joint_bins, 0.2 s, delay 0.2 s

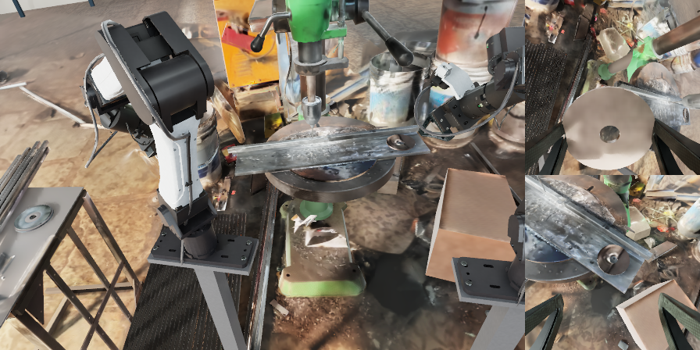R joints 5 78 42 -14 -27 -38, 336 -177 636, 53 50 -68, 76 -64 13, 94. L joints 55 71 43 -45 46 14, 234 405 651, 71 -25 -66, 30 -74 60, 80. Camera -413 4 1065, 75 24 -61, 22 -97 -11

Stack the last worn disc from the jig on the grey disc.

133 143 144 116 140 141 243 138 144 139 126 117 128 173
